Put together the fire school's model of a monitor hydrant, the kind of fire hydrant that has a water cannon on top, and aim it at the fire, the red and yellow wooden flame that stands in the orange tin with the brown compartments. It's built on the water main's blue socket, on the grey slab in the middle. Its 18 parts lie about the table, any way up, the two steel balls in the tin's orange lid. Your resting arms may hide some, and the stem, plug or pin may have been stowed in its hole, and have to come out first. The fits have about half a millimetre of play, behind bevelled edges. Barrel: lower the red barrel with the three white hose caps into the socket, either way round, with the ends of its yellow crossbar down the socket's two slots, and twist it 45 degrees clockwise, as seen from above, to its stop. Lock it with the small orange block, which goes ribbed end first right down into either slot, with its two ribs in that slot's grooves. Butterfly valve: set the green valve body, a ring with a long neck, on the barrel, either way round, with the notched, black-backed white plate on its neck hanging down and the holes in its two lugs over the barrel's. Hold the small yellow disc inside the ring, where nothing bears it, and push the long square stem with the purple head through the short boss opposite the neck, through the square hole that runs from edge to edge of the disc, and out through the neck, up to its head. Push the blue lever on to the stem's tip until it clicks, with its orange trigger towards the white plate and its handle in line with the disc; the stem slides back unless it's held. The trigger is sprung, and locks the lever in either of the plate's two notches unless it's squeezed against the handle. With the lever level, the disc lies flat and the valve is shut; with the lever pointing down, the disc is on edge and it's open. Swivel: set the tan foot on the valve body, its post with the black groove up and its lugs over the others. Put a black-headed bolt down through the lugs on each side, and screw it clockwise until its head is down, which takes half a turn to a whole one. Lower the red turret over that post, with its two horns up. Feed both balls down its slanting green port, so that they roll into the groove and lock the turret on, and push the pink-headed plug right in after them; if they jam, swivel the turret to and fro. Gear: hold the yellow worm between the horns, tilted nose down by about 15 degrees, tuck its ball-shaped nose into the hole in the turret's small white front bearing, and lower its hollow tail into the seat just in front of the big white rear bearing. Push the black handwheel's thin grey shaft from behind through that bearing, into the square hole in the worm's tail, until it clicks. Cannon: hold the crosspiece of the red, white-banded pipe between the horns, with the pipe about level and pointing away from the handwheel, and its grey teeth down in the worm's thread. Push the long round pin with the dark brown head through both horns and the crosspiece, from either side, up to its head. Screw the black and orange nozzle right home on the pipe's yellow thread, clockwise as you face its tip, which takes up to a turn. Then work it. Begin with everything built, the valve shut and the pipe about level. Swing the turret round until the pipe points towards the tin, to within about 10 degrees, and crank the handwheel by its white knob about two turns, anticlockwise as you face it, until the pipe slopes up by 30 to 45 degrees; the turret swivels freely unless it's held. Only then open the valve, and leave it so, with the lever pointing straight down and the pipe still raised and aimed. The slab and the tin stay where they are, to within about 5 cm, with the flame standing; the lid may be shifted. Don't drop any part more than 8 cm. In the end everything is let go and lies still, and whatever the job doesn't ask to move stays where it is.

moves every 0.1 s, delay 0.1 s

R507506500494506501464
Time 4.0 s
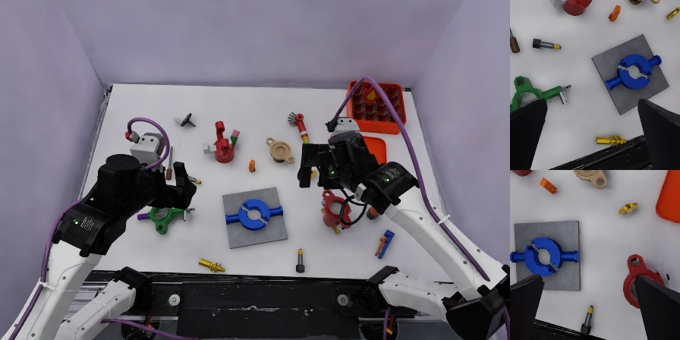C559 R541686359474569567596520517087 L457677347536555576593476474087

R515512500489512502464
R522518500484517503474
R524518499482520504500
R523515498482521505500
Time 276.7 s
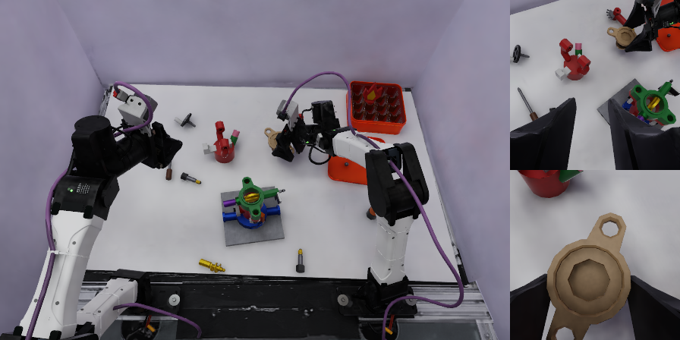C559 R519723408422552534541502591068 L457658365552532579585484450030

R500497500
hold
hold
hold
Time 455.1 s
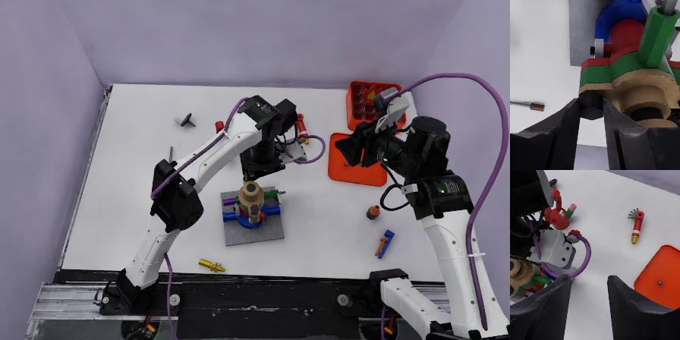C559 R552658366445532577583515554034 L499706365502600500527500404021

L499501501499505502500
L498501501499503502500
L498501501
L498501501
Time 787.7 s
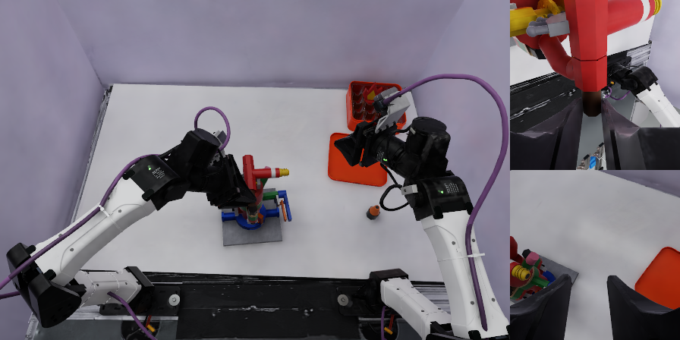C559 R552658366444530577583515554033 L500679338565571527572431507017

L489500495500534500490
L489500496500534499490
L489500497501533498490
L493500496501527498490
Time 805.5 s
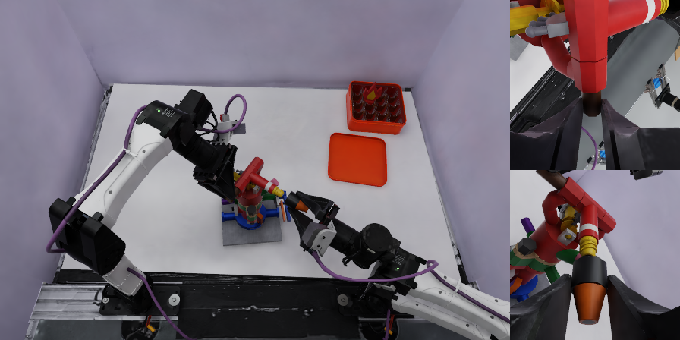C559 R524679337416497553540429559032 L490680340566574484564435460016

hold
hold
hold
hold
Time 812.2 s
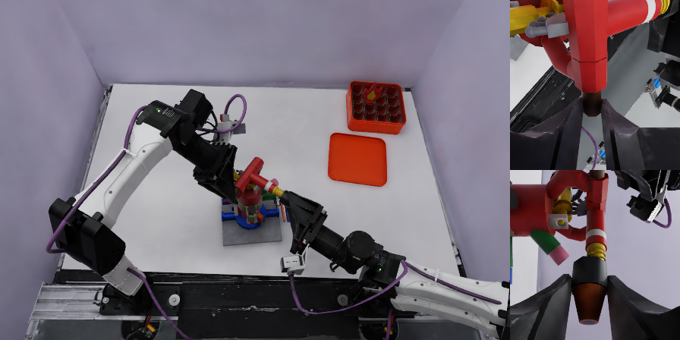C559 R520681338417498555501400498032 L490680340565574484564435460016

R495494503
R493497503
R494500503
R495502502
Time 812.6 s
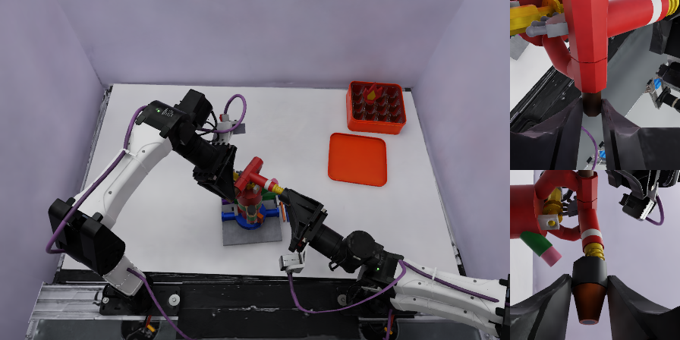C559 R520679339417494556504400497032 L490680340565574485565435460017

R496504502498500497490
R496505501498500496490
R496506501498500496490
R496506501498500496490
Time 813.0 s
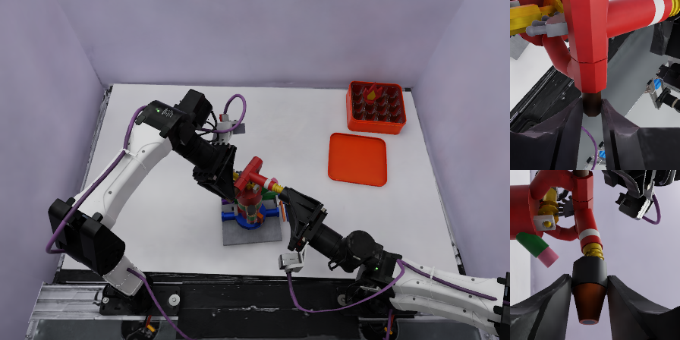C559 R520679339418493556505400496032 L490680340565574485565435460016

R496505501498500496490
R496505501498500496490
R496505501497499496490
R496505502497499497490
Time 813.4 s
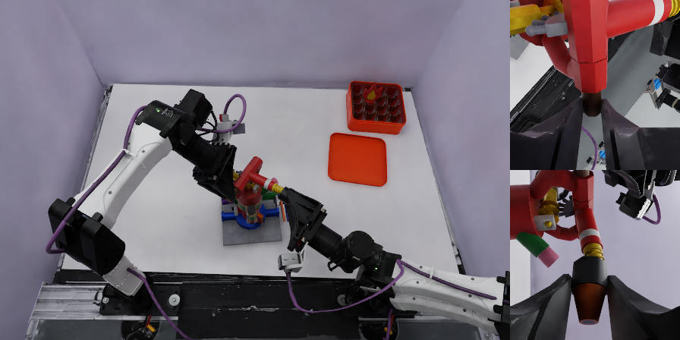C559 R520679339418493557505400496032 L490680340565574485565435460016

R496505502497499497490
R496505502497499497490
R496505501497499497490
R496505501497499497490
R496505501497499497490
R496505502497499497490
R499507500497499496490
R501509498497499495490
R502510497497498495490
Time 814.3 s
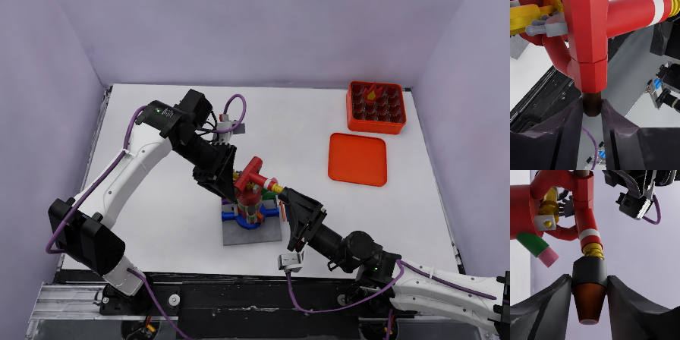C559 R520679339418493557505400496032 L490680340565574485565435460016

R505508496497498496490
R506504494498498498490
R505500495
R503500496
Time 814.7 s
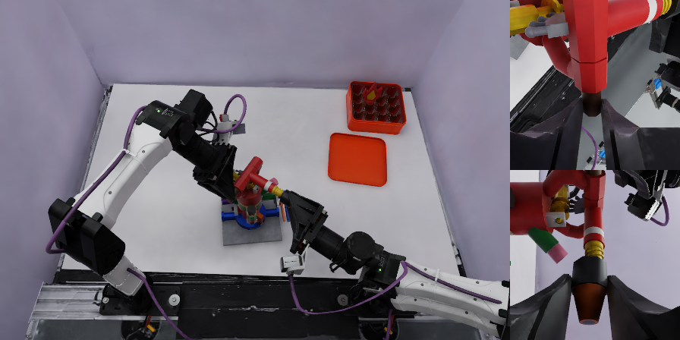C559 R521680338417497556502400497032 L490680340565574485565435460016

R500504498
R500504498
R500504498
R500503498
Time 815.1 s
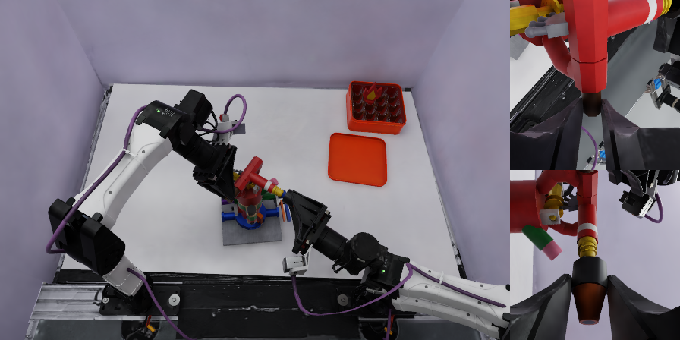C559 R522679338417496556502400497032 L490680340565574485565435460016

R499503499
R499503499
R499502499
hold
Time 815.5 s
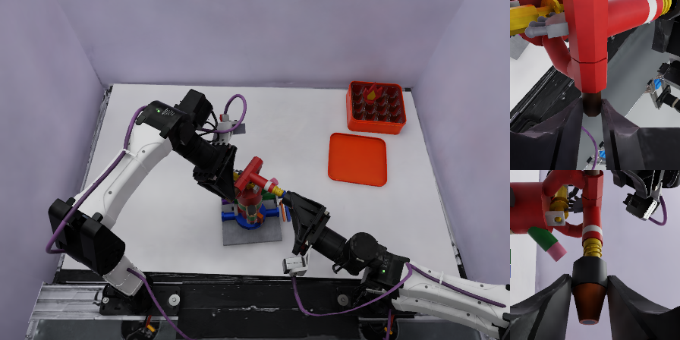C559 R522680337417498555501400498032 L490680340565574485565435460016

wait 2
R499499501
R498497502
R498495503
R498492505
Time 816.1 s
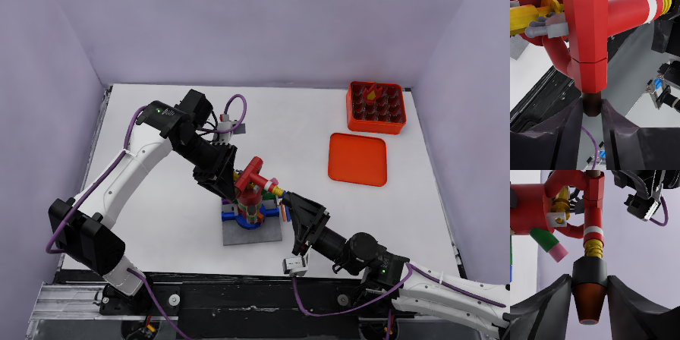C559 R521681337416498555501400499032 L490680340565574485565435460016

R498491504
R499489503
R500486502502500504490
R501485502502500504490
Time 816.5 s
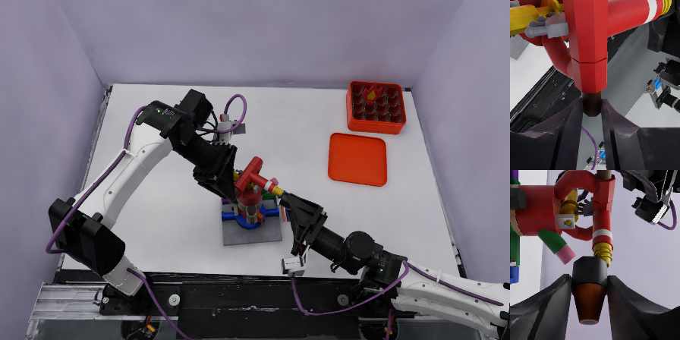C559 R520683338416501555498400500032 L490680340565574485565435460016

R500485502502500504490
R501485502502501504490
R500486501502501504490
R500486501502501504490
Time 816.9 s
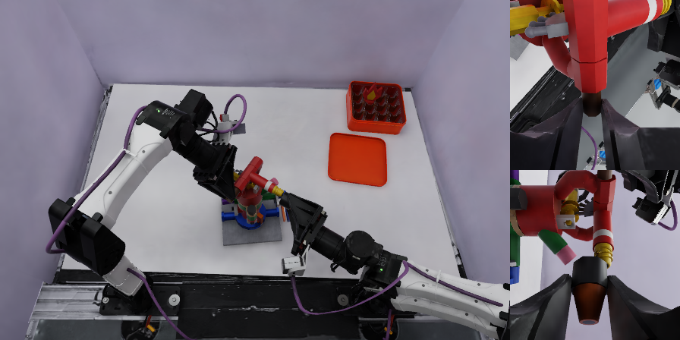C559 R520683338416501554498400500032 L490680340565574485565435460016

R501488501502501503490
R501492501
R501497501
hold
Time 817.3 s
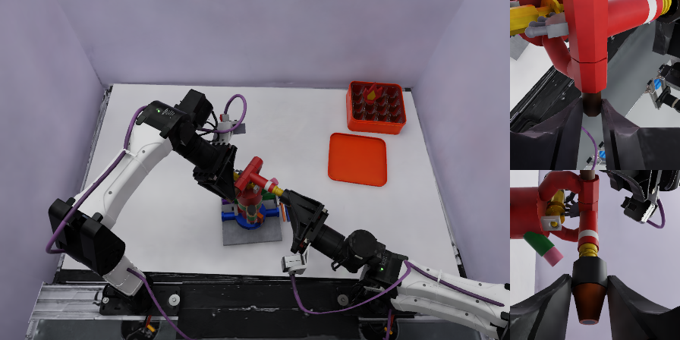C559 R520679338416497554502400498032 L490680340565574485565435460016

R501502501
hold
R501502501
R501504503
R501504503
R501503502
R500502500
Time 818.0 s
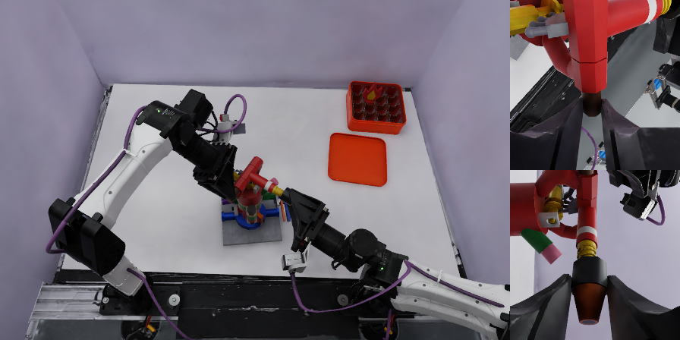C559 R521679339417497555502400498032 L490680340565574485565435460016

R499502499
R499503499
R499503499
R500503499
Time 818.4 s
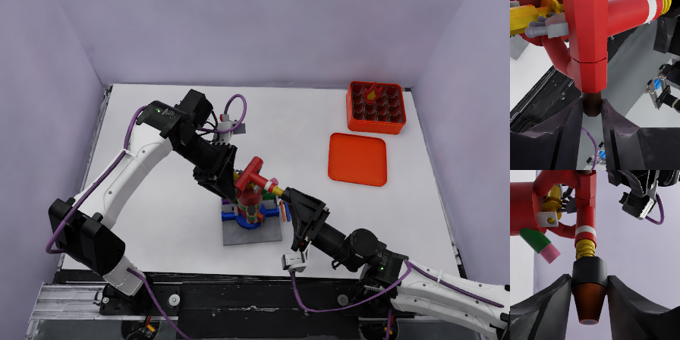C559 R521679339417496555503400498032 L490680340565574485565435460016

R500504499
R500504499
R500505500
R500505500
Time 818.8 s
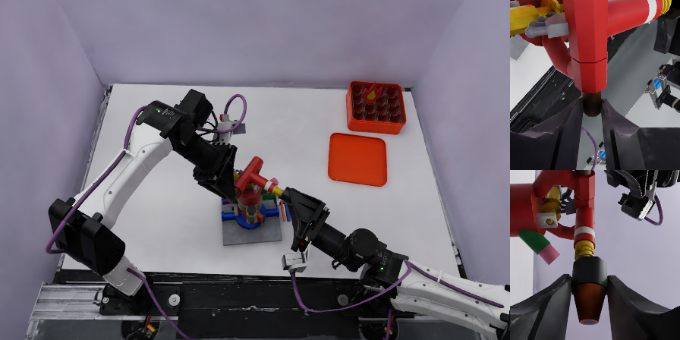C559 R521678339416496555503400498032 L490680340565574485565435460016

R500505500
R500504500
R500502500
hold
hold
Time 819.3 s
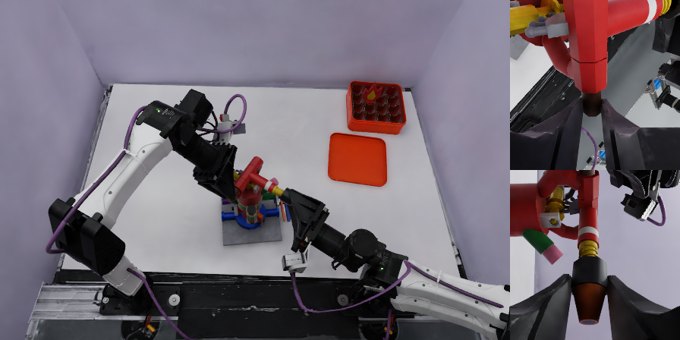C559 R521679339416497555503400498032 L490680340565574485565435460016

R499500500
R498499501
R497498501
R497498502
R497496502
R497494502
R498494502
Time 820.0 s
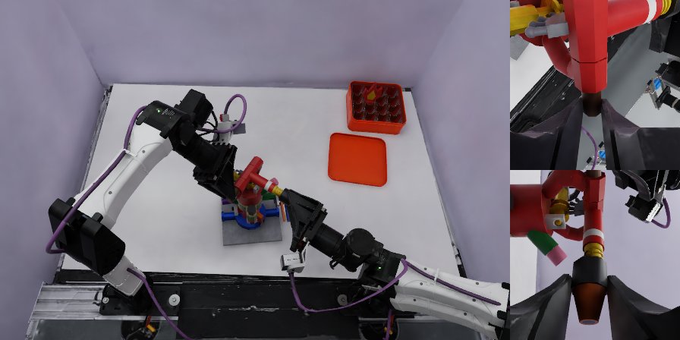C559 R520681339416498555501400498032 L490680340565574485565435460016

R499495501
R500495501
R500496501
R500498501
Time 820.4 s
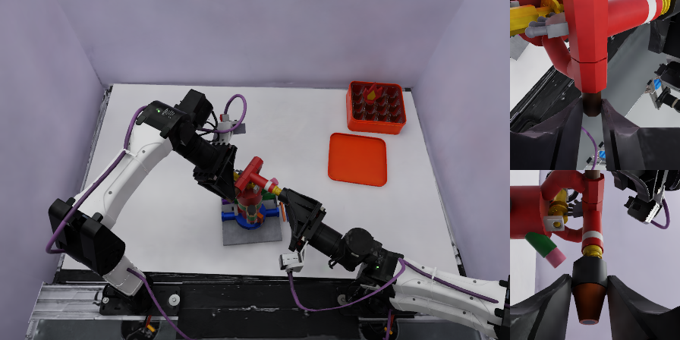C559 R519680340416498555501400498032 L490680340565574485565435460016

R500497501
R500497501
R500497501
R500497500
R500496500
R500496500
R499497500
R499497500
R500497500
R500497500
R500498500
hold
R500497500
R500495499
R500496500
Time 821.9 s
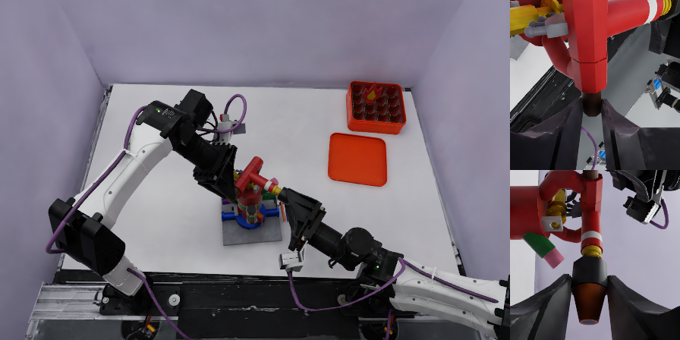C559 R519680340416497555502400498032 L490680340565574485565435460017

hold
R498503500
R497503501499499499490
R497502501
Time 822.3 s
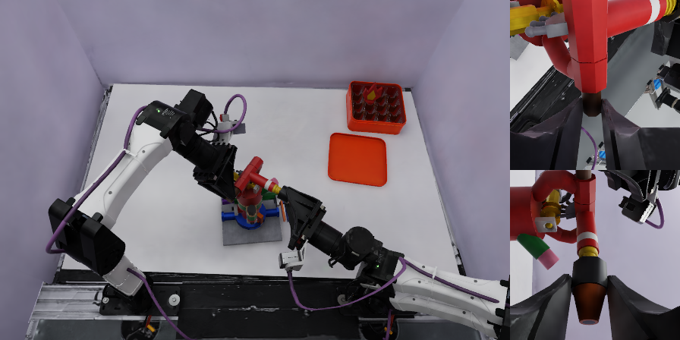C559 R519678340416497555502400498032 L490680340565574485565435460017

R497500501
R497500502
R497499502
R497499501
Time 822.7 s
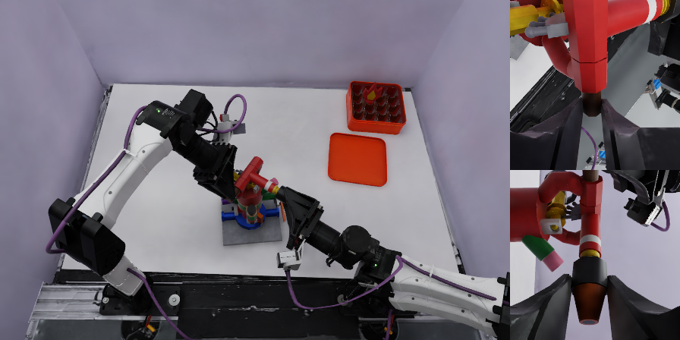C559 R518680340416499555501400499032 L490680340565574485565435460016

hold
hold
hold
hold
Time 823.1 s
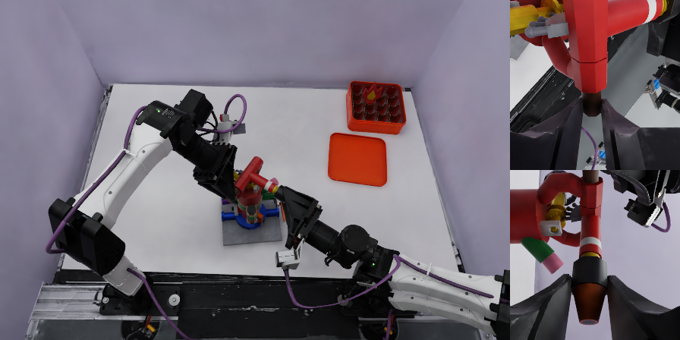C559 R517680341416498555501400498032 L490680340565574485565435460016

hold
hold
hold
hold
hold
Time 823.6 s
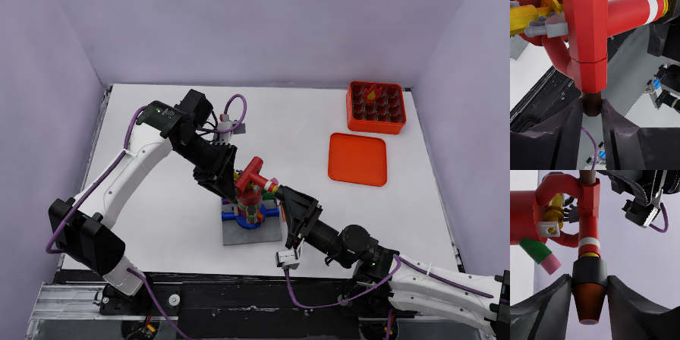C559 R517679341416498554502400498032 L490680340565574485565435460016

hold
R499501501500501499506
R498500502499502499500
R496500503
R496499504
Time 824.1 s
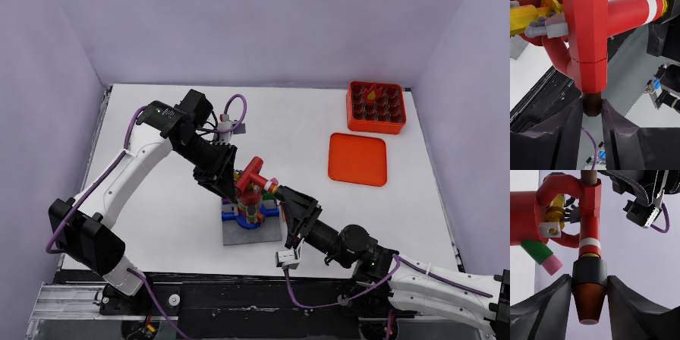C559 R517679341416498554502400499032 L490680340565574485565435460017

R496498502
R497495502
R498496502493501504500
R498496501486500508500
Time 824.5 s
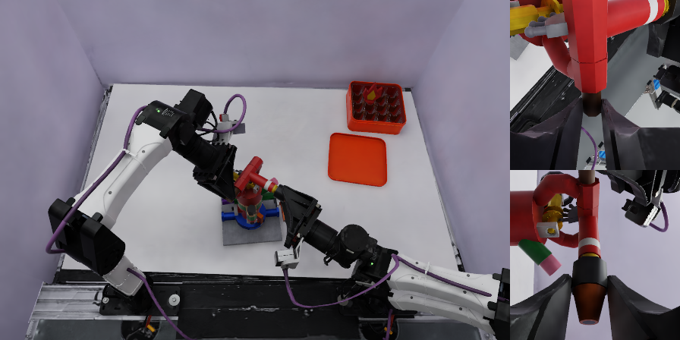C559 R517679341416497555503400499032 L490680340565574485565435460017

R497496501480500512500
R497499502476500513500
R497503502474500513500
R498501502473500514500
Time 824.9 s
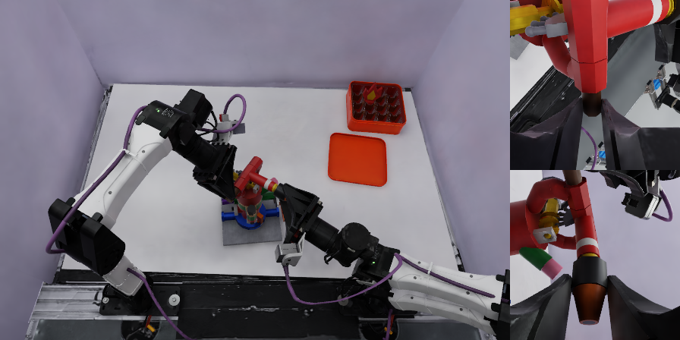C559 R517678341417496555512401511032 L490680340565574485565435460017

R498500501473499515500
R497499501473499515500
R497499501473498516500
R497499501473498516500
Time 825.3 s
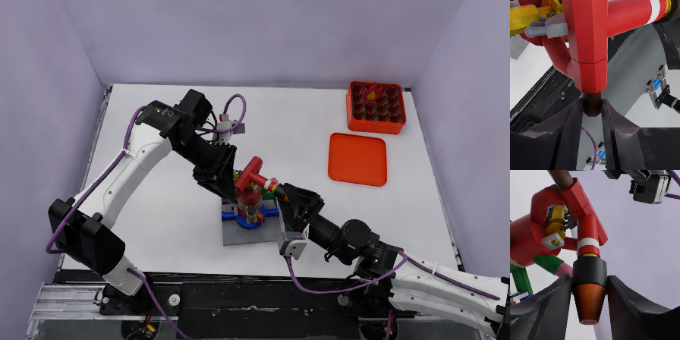C559 R517678342417499556526411536032 L490680340565574485565435460017

R497498500474498516500
R497498500474498516500
R497497500475498516500
R497497500475498516500
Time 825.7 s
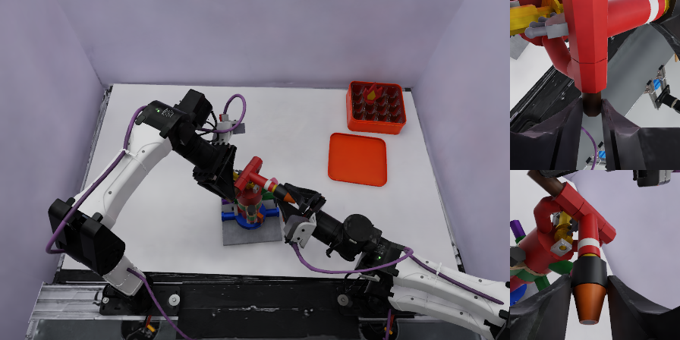C559 R517679342417500556537425554032 L490680340565574485565435460017

R497496500475499516500
R497496500475499516500
R497495500475499516500
R498495500475498516500
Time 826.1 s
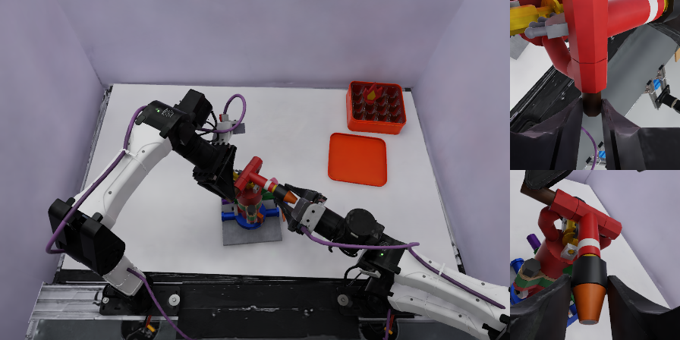C559 R517679342417501555547449572032 L490680340565574485565435460017

R498495500475498516500
R498496500475498516500
R497496499476499516500
R497496500476499516500
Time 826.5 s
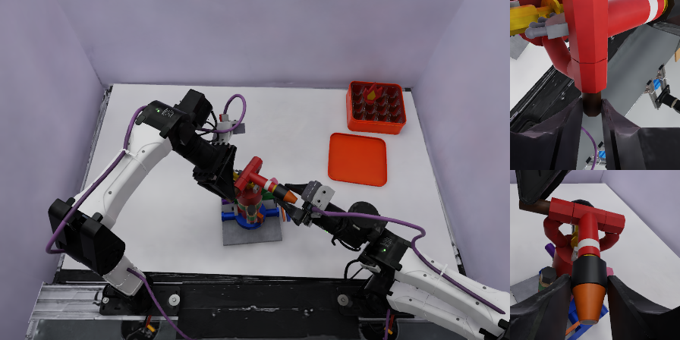C559 R517679343416502554552474581032 L490680340565574485565435460017

R497496500476499516500
R498496500475499516500
R498496500475499516500
R498496500475499516500
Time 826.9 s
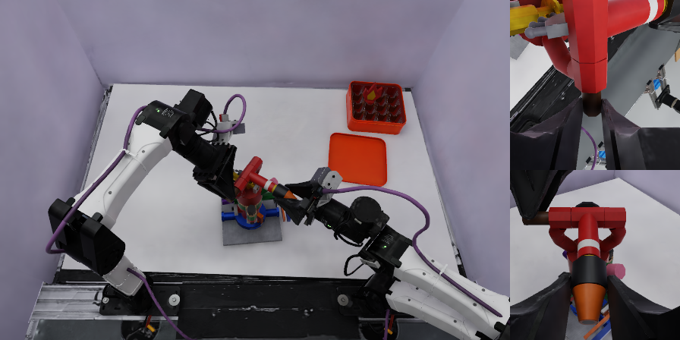C559 R517679343416502554554502584032 L490680340565574485565435460017

R498496500475499516500
R497496500475499516500
R497496500476499516500
R497497500476499516500
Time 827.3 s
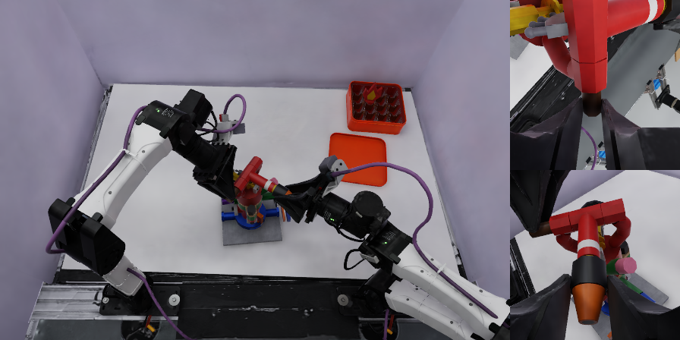C559 R517679343415502553552526581032 L490680340565574485565435460017

R498496500476499516500
R498497500476499517500
R498497500476499517500
R497498500476499517500
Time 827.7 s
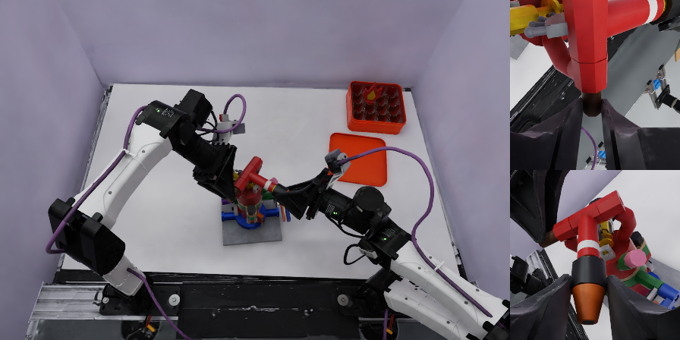C559 R517680343415503552545555570032 L490680340565574485565435460017

R497499499477499517500
R497500500477500517500
R498500501477500517500
R498500501476500517500
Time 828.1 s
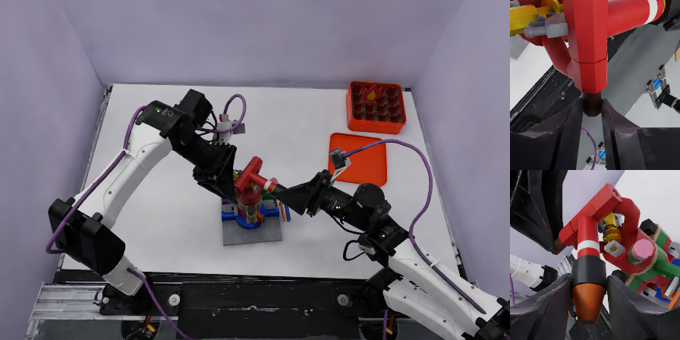C559 R517680343414503551535576555032 L490680340565574485565435460017

R498499501476500517500
R498500501476500517500
R498501501476500516500
R498500501476500517500
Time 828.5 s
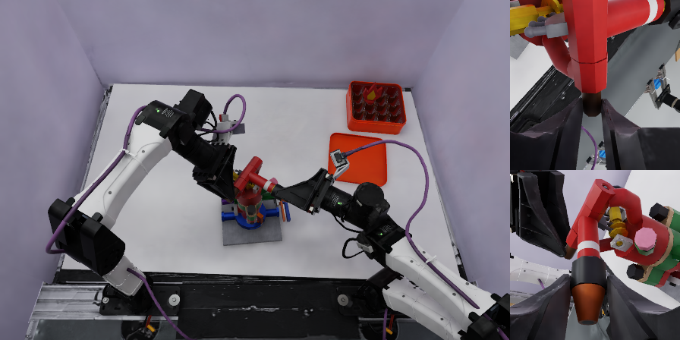C559 R517680343414503550524590537032 L490680340565574485565435460017

R498501501476501516500
R499501501476501517500
R499501502476501516500
R499502502476501516500 L501500502
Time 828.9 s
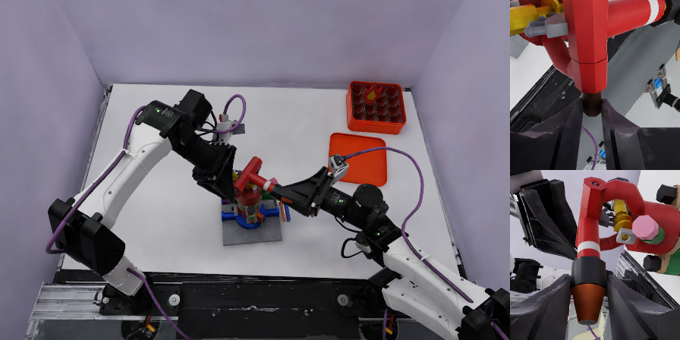C559 R516680343413501549508599512032 L489680340565575485565435460017

R499503502475501516500
R499504502475501516500 L501500502
R499505502474501515500
R499506502474500515500
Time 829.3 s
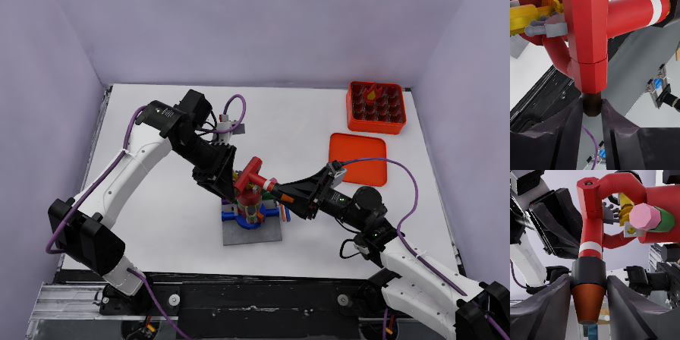C559 R516679343413499549495600493032 L489680340565575484565435460016

R499506501480501511500
R499505501487501507500
R499505501493501503500
R499506501496502501500
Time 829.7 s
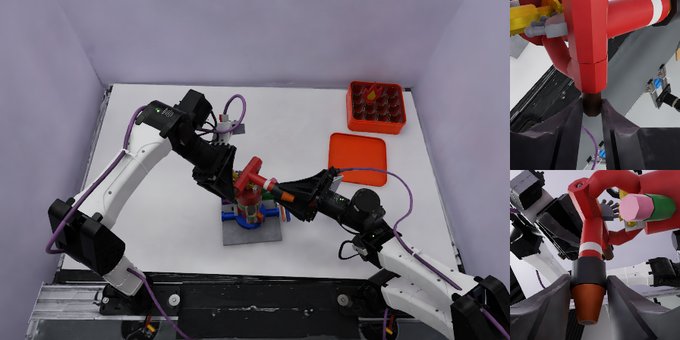C559 R516680343413498549483595473032 L489680340565575484565435460017

R499506501
R499505501
R499505501
R499505501
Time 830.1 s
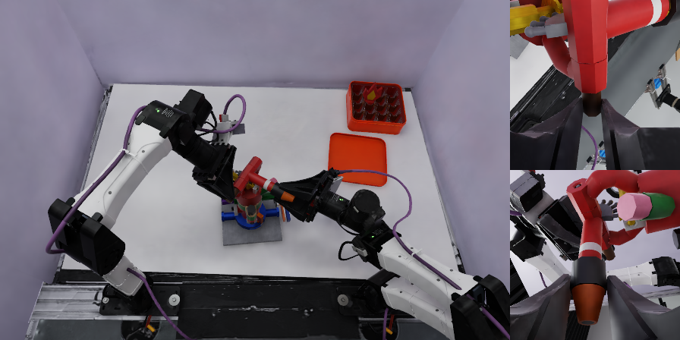C559 R516680343413498550481594471032 L489680340565575484565435460016

R499505501
R499505501
R499505501
R499505501
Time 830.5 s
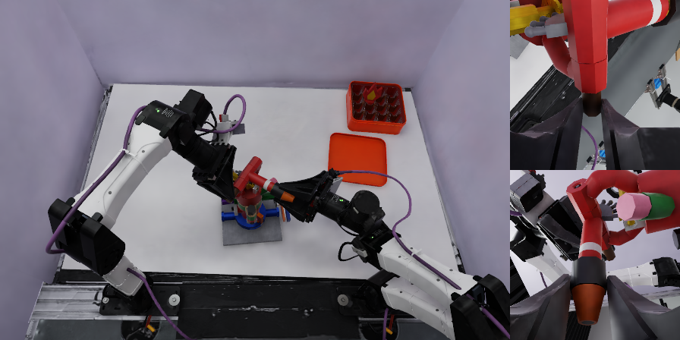C559 R516680343413498550481594471032 L489680340565575485565435460016

R499505501
R499504501
R499504501
R499504501
R499504501500500498514
R499504501500500498511
R499504501500500498509
R500502500
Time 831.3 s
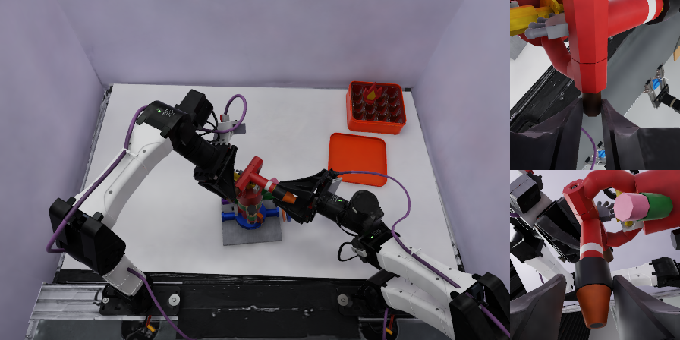C559 R516680343414499550481594470043 L490680340565574484565435461016

hold
hold
R506504496499499498500
R511507492499497498500
R517505490499496498500
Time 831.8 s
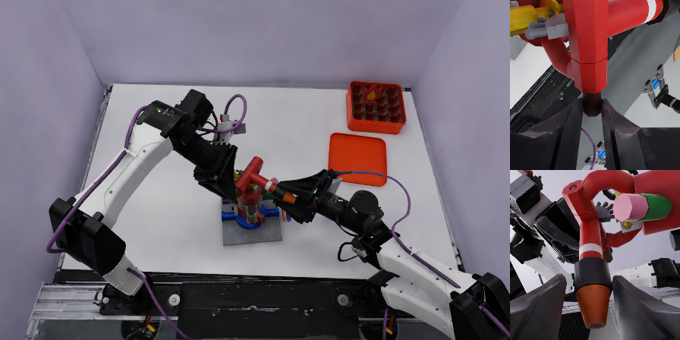C559 R516680343414499550481594471043 L490680340565574484565434461017

R519506489500496499500
R521510497499498498500
R522512505498500498500
R526515516497500497500
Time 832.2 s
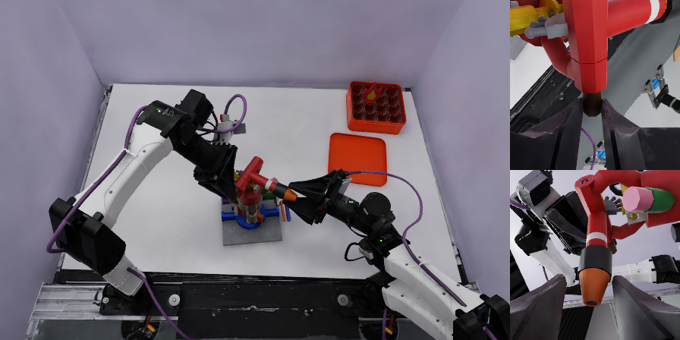C559 R521679342414497550481594473043 L490680340565574484565434461017

R530517522496499498500
R521514515497497498500
R518510514504495497500
R517506514509493495500
